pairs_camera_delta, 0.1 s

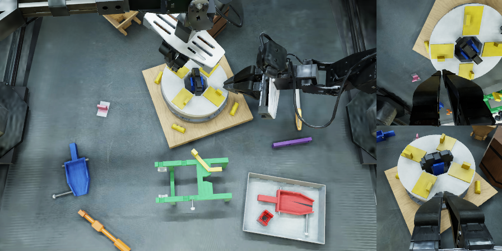R 88 -89 714, -88 -1 48, 18 -93 31, 1. L -31 -123 663, -17 28 95, 80 60 -4, 1. Camera 722, 0 -33 -94

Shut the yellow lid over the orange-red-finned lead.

R: position x=+4 y=+2 z=+10 rotation rx=-0.6 ry=+1.6 rz=+0.1 grip=+1 | L: grip=+1
